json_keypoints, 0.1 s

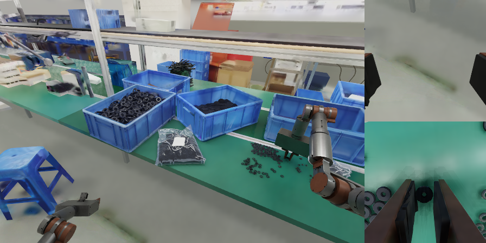R 794 -529 24, 14 -14 -98, -67 -74 1, 13. L 665 461 -161, 74 1 -67, 2 -100 0, 72. Base. Camera 144 2 633, 85 0 -53, 0 -100 0
{"right": {"points": [776.8, -513.1, 142.0, 804.9, -517.1, 24.2, 782.5, -541.7, 24.4]}, "left": {"points": [576.4, 460.0, -80.2, 666.2, 415.4, -160.6, 664.6, 507.4, -160.7]}, "base": [0.0, 0.0, 0.000]}

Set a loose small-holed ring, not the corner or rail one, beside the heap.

{"right": {"points": [786.7, -518.4, 135.0, 813.9, -522.7, 17.2, 793.6, -545.6, 17.3]}, "left": {"points": [576.4, 460.1, -80.2, 666.4, 415.5, -160.4, 664.8, 507.5, -160.6]}, "base": [-0.1, 0.0, 0.000]}
